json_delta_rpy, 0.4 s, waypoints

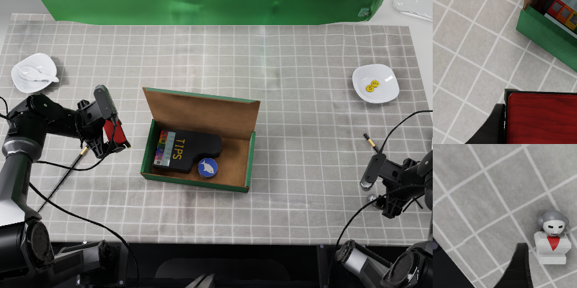R 160 -386 72, 0 2 -100, 87 -50 -2, 60. L 289 268 124, 19 -37 -91, -90 -44 -1, 76. Camera 2 2 856, 34 2 -94, 2 -100 -2

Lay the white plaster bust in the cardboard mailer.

{"right": {"position": {"x": -12.0, "y": -8.4, "z": -3.1}, "rotation": {"roll": -0.4, "pitch": 0.5, "yaw": 0.1}, "grip": 0.60}, "left": {"position": {"x": 0.0, "y": 0.0, "z": 0.1}, "rotation": {"roll": 0.0, "pitch": 0.1, "yaw": 0.0}, "grip": 0.64}}
